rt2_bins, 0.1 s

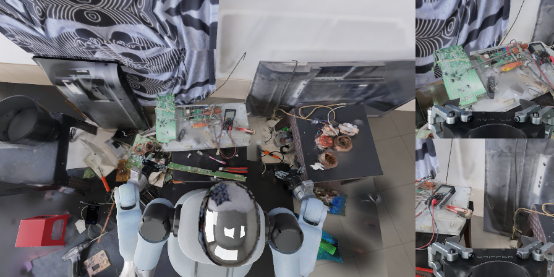R 307 -332 227, 80 20 -57, 26 -97 2, 103. L 300 312 216, 77 -26 -58, -30 -95 3, 103. Camera 43 49 1340, 31 2 -95, 7 -100 0

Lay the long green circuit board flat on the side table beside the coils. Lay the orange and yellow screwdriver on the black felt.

0 128 135 124 125 132 134 0 133 124 126 132 131 122 0
